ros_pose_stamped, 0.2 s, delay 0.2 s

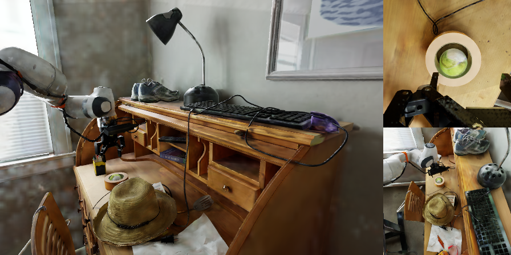R 724 226 155, 4 -3 -100, -100 -2 -4, 76. Camera 246 -654 524, 76 61 -22, 63 -78 0
pose: {position: {x: 0.7243, y: 0.2256, z: 0.1550}, orientation: {x: -0.712, y: 0.702, z: -0.024, w: 0.003}}
gripper: {position: 0.0760}

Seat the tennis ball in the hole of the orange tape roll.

pose: {position: {x: 0.7256, y: 0.2262, z: 0.1519}, orientation: {x: -0.713, y: 0.701, z: -0.023, w: 0.004}}
gripper: {position: 0.0757}
